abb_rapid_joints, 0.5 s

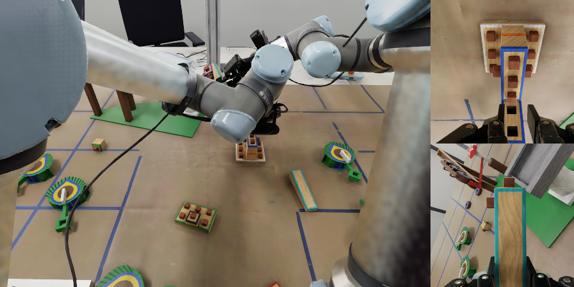R joints 88 -67 100 -124 -32 -23, 619 -41 224, 5 85 -53, 39 -50 -77, 32. L joints -131 -121 -95 -28 110 145, 535 -135 137, 53 -2 -85, 1 100 -1, 27. Camera -67 -31 587, 74 2 -67, 2 -100 -1
T_ROB_R: MoveAbsJ [87.6,-67.1,99.5,-124.5,-31.8,-22.6], vmax, fine, tool0;
T_ROB_R: g_MoveTo 31.9;
T_ROB_L: MoveAbsJ [-130.9,-120.7,-95.4,-27.9,110.3,144.8], vmax, fine, tool0;
T_ROB_L: g_MoveTo 26.9;

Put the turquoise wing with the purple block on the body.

T_ROB_R: g_MoveTo 0.4;
T_ROB_L: MoveAbsJ [-130.4,-124.7,-94.7,-23.8,110.6,146.3], vmax, fine, tool0;
T_ROB_L: g_MoveTo 53.6;
